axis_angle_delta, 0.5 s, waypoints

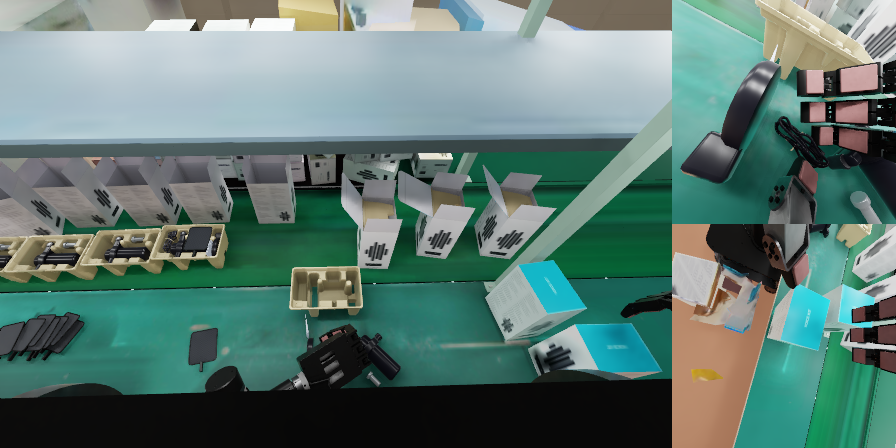R 234 -690 323, 26 85 -46, 77 -47 -44, 100, tips -34 87 164, 25 194 214, 20 220 190, 21 239 159. L 318 -28 28, -19 -63 -75, -96 27 1, 9, tips -20 -99 157, -24 -130 147, -35 -133 110, -36 -139 76. Base. Camera 114 -1 938, 61 -2 -79, -3 -100 1

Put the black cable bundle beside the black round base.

right position: 0.0 0.0 0.0; rotation: -0.38 -0.04 0.92 0.1; gripper: 10.0; thumb: -0.1 0.0 0.0; index: 0.0 0.0 0.0; middle: 0.0 0.0 0.0; ring: 0.0 0.0 0.0
left position: -0.4 0.1 -0.1; rotation: 0.07 0.97 -0.24 0.1; gripper: 4.4; thumb: 0.0 0.0 0.0; index: -0.9 -1.5 1.4; middle: -0.1 -3.3 2.6; ring: 0.1 -4.3 3.2
base: 0.0 0.0 0.0
